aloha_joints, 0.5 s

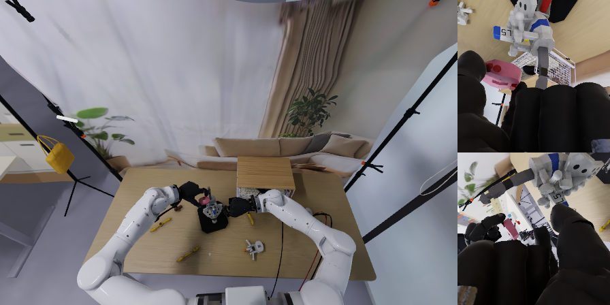R joints -28 -48 16 -88 -93 -28 -46, 461 26 275, 23 49 -84, 15 -87 -47, 17, tips 5 -132 204, 13 -151 195, -20 -127 106, -7 -125 94, 13 -116 90. L joints 21 -25 -17 -94 3 -27 -22, 492 163 311, -29 -54 -79, 88 -47 -1, 47, tips -28 122 210, -7 180 207, -19 130 105, -5 128 94, 12 123 87. Camera -52 61 1270, 67 -4 -74, -5 -100 1
[0.360, -0.440, -0.302, -1.633, 0.048, -0.464, -0.390, 0.51, -0.028, 0.122, 0.210, -0.007, 0.180, 0.207, -0.019, 0.130, 0.105, -0.005, 0.128, 0.094, 0.012, 0.123, 0.087, -0.497, -0.835, 0.274, -1.533, -1.629, -0.484, -0.806, 0.17, 0.005, -0.132, 0.204, 0.013, -0.151, 0.195, -0.020, -0.127, 0.106, -0.007, -0.125, 0.094, 0.013, -0.116, 0.090]

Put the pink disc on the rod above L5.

[0.300, -0.594, -0.332, -1.478, 0.110, -0.459, -0.345, 0.37, -0.029, 0.122, 0.210, -0.008, 0.181, 0.207, -0.019, 0.130, 0.105, -0.005, 0.128, 0.094, 0.012, 0.123, 0.087, -0.497, -0.835, 0.274, -1.533, -1.629, -0.484, -0.806, 0.20, 0.006, -0.133, 0.204, 0.013, -0.150, 0.194, -0.020, -0.127, 0.106, -0.007, -0.125, 0.094, 0.013, -0.116, 0.090]
